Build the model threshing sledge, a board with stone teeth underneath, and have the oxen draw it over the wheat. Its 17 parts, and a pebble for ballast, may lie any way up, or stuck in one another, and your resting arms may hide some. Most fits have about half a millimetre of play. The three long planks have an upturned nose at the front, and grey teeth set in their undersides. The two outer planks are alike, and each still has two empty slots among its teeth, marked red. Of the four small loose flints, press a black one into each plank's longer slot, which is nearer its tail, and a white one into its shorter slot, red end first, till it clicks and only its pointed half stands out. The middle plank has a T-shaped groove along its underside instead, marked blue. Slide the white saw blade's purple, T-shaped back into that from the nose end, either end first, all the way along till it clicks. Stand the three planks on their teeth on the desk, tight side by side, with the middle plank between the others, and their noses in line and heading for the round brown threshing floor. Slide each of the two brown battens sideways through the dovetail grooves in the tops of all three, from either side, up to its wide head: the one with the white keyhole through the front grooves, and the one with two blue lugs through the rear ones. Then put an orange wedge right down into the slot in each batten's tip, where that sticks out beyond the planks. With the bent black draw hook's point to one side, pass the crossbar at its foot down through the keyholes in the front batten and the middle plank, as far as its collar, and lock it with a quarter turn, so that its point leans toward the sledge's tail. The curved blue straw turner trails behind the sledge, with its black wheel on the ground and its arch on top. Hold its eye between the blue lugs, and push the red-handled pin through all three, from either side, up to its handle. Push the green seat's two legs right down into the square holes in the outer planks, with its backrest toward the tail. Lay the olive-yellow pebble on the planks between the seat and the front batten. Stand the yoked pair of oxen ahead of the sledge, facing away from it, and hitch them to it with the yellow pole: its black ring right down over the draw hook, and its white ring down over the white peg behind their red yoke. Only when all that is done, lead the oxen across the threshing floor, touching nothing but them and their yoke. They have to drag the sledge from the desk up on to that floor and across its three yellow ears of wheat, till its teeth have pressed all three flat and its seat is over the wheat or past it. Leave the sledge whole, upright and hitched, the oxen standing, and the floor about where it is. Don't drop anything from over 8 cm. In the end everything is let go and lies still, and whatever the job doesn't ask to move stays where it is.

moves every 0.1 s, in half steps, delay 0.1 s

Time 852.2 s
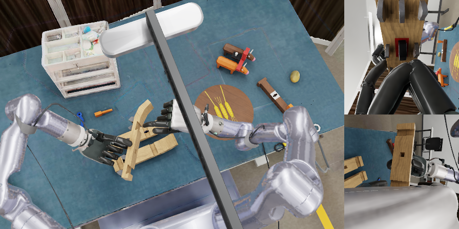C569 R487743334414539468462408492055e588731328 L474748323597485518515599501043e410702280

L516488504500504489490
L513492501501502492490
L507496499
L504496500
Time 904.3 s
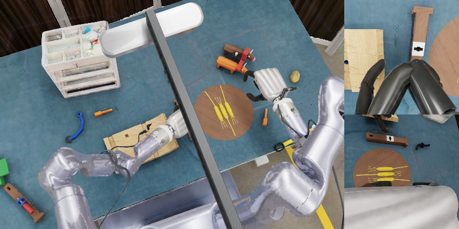C569 R562769377438577513475465590038e602693335 L508797359494598516592498540054e438710300

L506514491499508502500
L506512491499508502500
L505510493499506502500
L501506496
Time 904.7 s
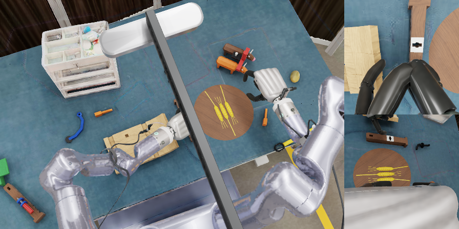C569 R562769377438577513475465590038e602693335 L509799357494599516594500535054e438711299

hold
hold
hold
L520512508
L535520514
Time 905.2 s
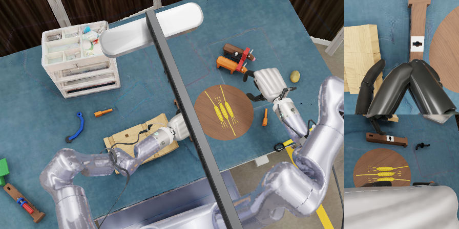C569 R562769377438577513475465590038e602693335 L510800358494598516594500535054e440712300

L543518511
L526510504
L514514503
L507522505
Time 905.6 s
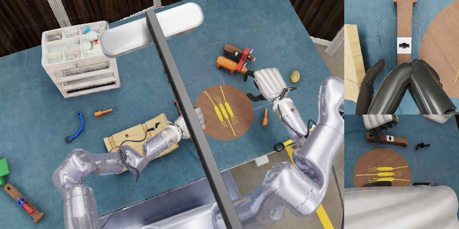C569 R562769377438577513475465590038e602693335 L515804360494599516594500535054e446716300

L506524502
L504518500
L504514501
L501514503
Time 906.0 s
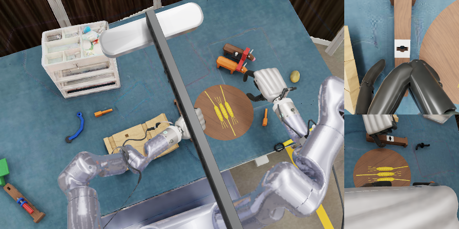C569 R562769377438577513475465590038e602693335 L516807361494599516594500535054e448718299

L502512501
L503506499
hold
L502500501502500501477
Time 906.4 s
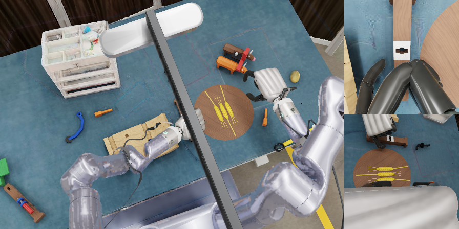C569 R562769377438577513475465590038e602693335 L516809361494599516594500535054e449720299

L502502501502500501477
L500504500500500500484
L500504500500500500492
L500502500500500500478
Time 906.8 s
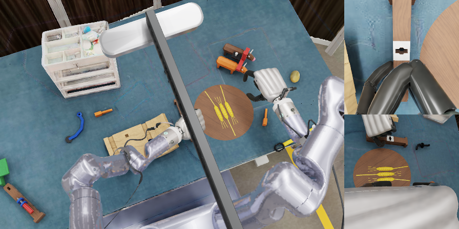C569 R562769377438577513475465590038e602693335 L516809361494598517594500535024e449720299

L500500500500500500480
L501498498500500500481
L501498498500500500481
hold
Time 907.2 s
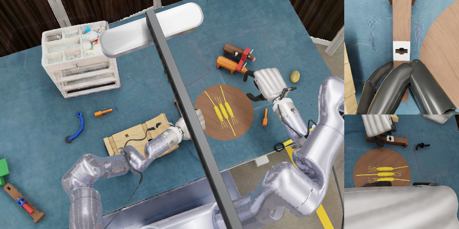C569 R562769377438577513475465590038e602693335 L516809361494598517594500535023e450720299

Le507494505
Le507494505
hold
hold
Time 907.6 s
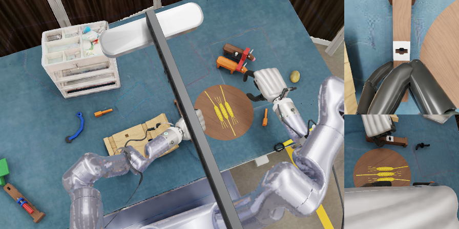C569 R562769377438577513475465590038e603692334 L516809361493598517594500535023e449718299

hold
R491476479508486501494 L499470502
R480452460516474502494 L499442502
R479442451521468502495 L471426514
R479442451521468502500 L441424524499498497490
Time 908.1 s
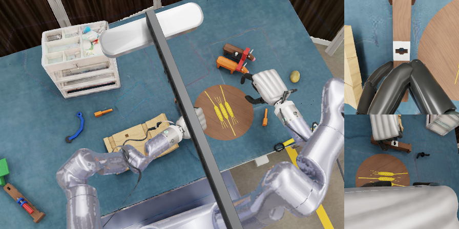C569 R557760369434575510460455580036e605692333 L513799361495599516594500534023e444711301

R480456458517474500500 L427442531
R482470465516478498500 L427460531504496501490
R483476467514480497500e517494485 L430472524
R490486481507488499500e519492484 L456482513
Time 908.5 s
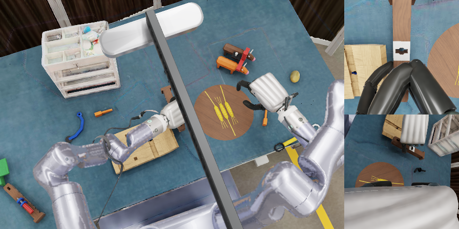C569 R554754362433574507449448568035e606691332 L501791365495599515593499536023e436703301

R488494482510490497500 L454488518
R481498473515486495500 L443494518501500498490
R475496466517482496500 L422492527
R487498480510488497500 L451492519
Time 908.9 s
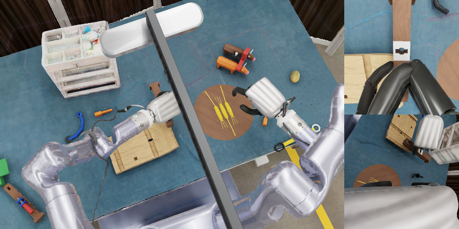C569 R550753357435575509442443558035e609692330 L491789369496599515593498537023e433700300

R482508480510490497500e514514486 L455502516
R476516475516488493500e515526484 L445512519502498501490
R470520468516486491500 L428518523
R481512482510492496500 L461512512
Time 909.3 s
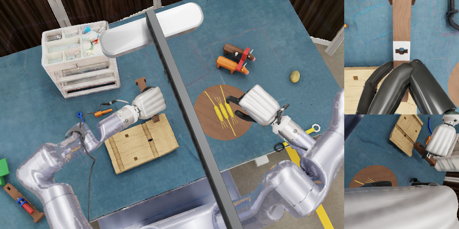C569 R546755353438577512435440546035e610697328 L479791373495599516592498538023e431701299

R478520480510494496500 L468524511502500501490
R471532475519492490500 L461538512
R464536471519490490500 L448548511
R463540470520488488500 L474544505
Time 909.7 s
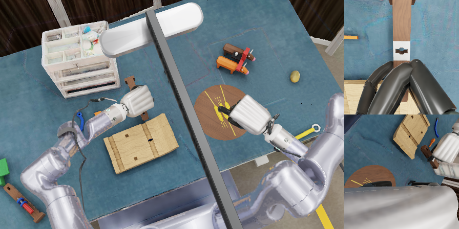C569 R539761348442579519428439534035e609706327 L469797376495598517592498539023e434709297

R458544466522488487500e493552486 L496544499
R468536472516490491500e497542486 L504534495
R468536472516490491500 L503518497
R462542472524490488500 L503506499
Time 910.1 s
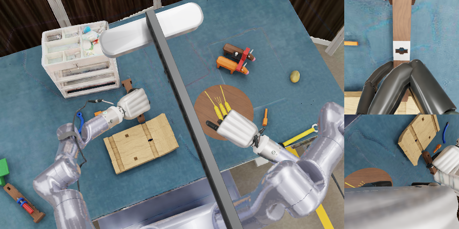C569 R532769342447580528421441519035e606715326 L469802376495598517592498538023e436716296

R466536471516490491500
R468536472516490491500
R463544470524490488500
R466536471517490490500
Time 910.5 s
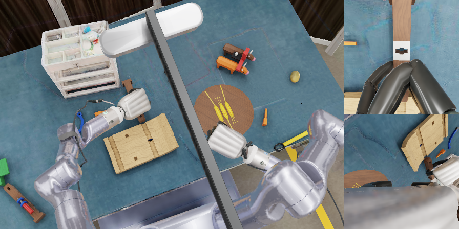C569 R525776337450579536416445506035e603723324 L469803376495598517592498538023e437717296

R465536475515490489500
R458542475523488486500
R463536474517490490500
R463534479514490486500
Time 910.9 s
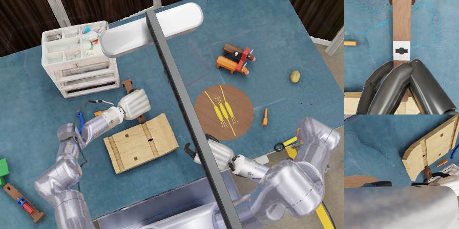C569 R517784331455578543412454492035e597730323 L470803376495598517592498538023e437717296

R454540480519486480500
R463532485512488486500
R460530488511488483500
R450538491516486476500
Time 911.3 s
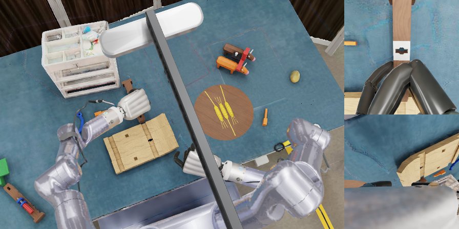C569 R510790329460578548408465481035e593732324 L470803376495598517592498538023e437717296

R461528491509490484500
R461526495507490481500
R448534496511486472500
R463524496506490481500
